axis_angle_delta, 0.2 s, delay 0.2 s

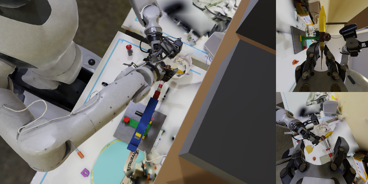R 436 145 299, 21 75 -62, 93 -35 -10, 99. L 409 156 204, 55 -84 0, -2 -1 100, 12. Camera 508 -254 1199, -13 26 -96, 90 44 0

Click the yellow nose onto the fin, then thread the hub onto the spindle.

right position: 0.0 0.0 0.0; rotation: 0.11 0.43 -0.89 0.1; gripper: 10.0
left position: -0.1 0.5 -0.1; rotation: 0.15 0.02 -0.99 5.0; gripper: 0.0
